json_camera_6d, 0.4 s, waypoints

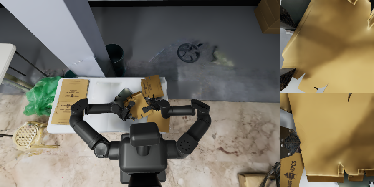R 71 77 1272, -31 -6 95, -38 -91 -19, 0. L -98 226 1238, 15 30 94, 85 44 -28, 83. Camera 1314, 0 -33 -94
{"right": {"position": [0.071, 0.077, 1.272], "rotation": [-0.870, 0.420, -0.260, -0.381, -0.905, -0.188], "gripper": 0.000}, "left": {"position": [-0.098, 0.226, 1.238], "rotation": [0.501, -0.846, 0.183, 0.851, 0.444, -0.279], "gripper": 0.083}}

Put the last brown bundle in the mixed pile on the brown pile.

{"right": {"position": [0.112, 0.121, 1.256], "rotation": [-0.911, 0.330, -0.249, -0.295, -0.941, -0.167], "gripper": 0.000}, "left": {"position": [-0.052, 0.234, 1.229], "rotation": [0.593, -0.797, 0.114, 0.779, 0.533, -0.331], "gripper": 0.082}}
